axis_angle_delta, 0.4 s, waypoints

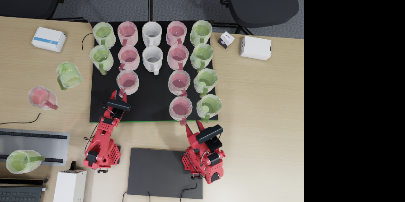R 109 -141 189, 71 37 -60, -46 89 1, 36. L 237 146 108, 86 -17 -49, -21 -98 -1, 35. Camera 2 0 919, 25 1 -97, 6 -100 0

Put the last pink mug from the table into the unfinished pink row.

right position: 0.0 0.0 0.0; rotation: 0.45 -0.87 -0.19 0.9; gripper: 3.6
left position: -1.2 3.9 4.0; rotation: -0.01 -0.04 1.00 7.0; gripper: 3.6
